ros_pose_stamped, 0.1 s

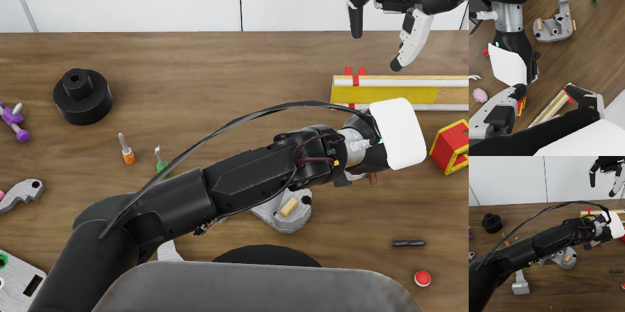R 527 -149 260, -18 22 -96, 78 62 0, 56, tips -5 102 187, -5 176 181, -14 122 115, -33 124 111, -52 127 109. L 453 -156 72, 20 10 -97, 30 -95 -3, 11, tips 9 128 176, 7 158 173, 17 123 114, 36 124 110, 55 127 108. Camera -5 -6 864, 52 5 -85, 0 -100 -6
right_pose: {position: {x: 0.5268, y: -0.1488, z: 0.2596}, orientation: {x: -0.430, y: -0.891, z: -0.063, w: 0.129}}
right_gripper: {position: 0.0557}
right_thumb: {thumb_x: -0.0055, thumb_y: 0.1020, thumb_z: 0.1866}
right_index: {index_x: -0.0047, index_y: 0.1765, index_z: 0.1810}
right_middle: {middle_x: -0.0141, middle_y: 0.1222, middle_z: 0.1147}
right_ring: {ring_x: -0.0333, ring_y: 0.1241, ring_z: 0.1113}
right_little: {little_x: -0.0522, little_y: 0.1274, little_z: 0.1088}
left_pose: {position: {x: 0.4527, y: -0.1558, z: 0.0719}, orientation: {x: -0.982, y: -0.151, z: -0.107, w: 0.033}}
left_gripper: {position: 0.0109}
left_thumb: {thumb_x: 0.0090, thumb_y: 0.1284, thumb_z: 0.1756}
left_index: {index_x: 0.0071, index_y: 0.1580, index_z: 0.1732}
left_middle: {middle_x: 0.0172, middle_y: 0.1234, middle_z: 0.1143}
left_ring: {ring_x: 0.0356, ring_y: 0.1239, ring_z: 0.1103}
left_little: {little_x: 0.0549, little_y: 0.1271, little_z: 0.1075}

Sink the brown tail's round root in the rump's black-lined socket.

right_gripper: {position: 0.0617}
right_thumb: {thumb_x: -0.0055, thumb_y: 0.1028, thumb_z: 0.1865}
right_index: {index_x: -0.0047, index_y: 0.1759, index_z: 0.1809}
left_pose: {position: {x: 0.4488, y: -0.1557, z: 0.0757}, orientation: {x: -0.978, y: -0.199, z: -0.036, w: 0.047}}
left_gripper: {position: 0.0000}
left_thumb: {thumb_x: 0.0090, thumb_y: 0.1283, thumb_z: 0.1757}
left_index: {index_x: 0.0071, index_y: 0.1583, index_z: 0.1734}
